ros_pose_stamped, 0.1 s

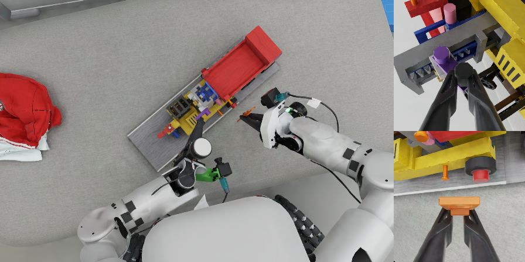R 295 -135 83, 50 59 -63, 43 -81 -40, 9. L 294 -29 102, 80 -45 -39, -21 41 -89, 10. Camera 204 9 1023, 9 -3 -100, -22 -97 1
right_pose: {position: {x: 0.2952, y: -0.1354, z: 0.0828}, orientation: {x: -0.893, y: -0.139, z: -0.326, w: 0.277}}
right_gripper: {position: 0.0090}
left_pose: {position: {x: 0.2941, y: -0.0289, z: 0.1019}, orientation: {x: -0.326, y: 0.768, z: -0.437, w: 0.337}}
left_gripper: {position: 0.0098}

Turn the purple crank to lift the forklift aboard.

right_pose: {position: {x: 0.2951, y: -0.1351, z: 0.0830}, orientation: {x: -0.893, y: -0.140, z: -0.326, w: 0.278}}
right_gripper: {position: 0.0000}
left_pose: {position: {x: 0.2941, y: -0.0291, z: 0.1035}, orientation: {x: -0.326, y: 0.767, z: -0.438, w: 0.338}}
left_gripper: {position: 0.0000}
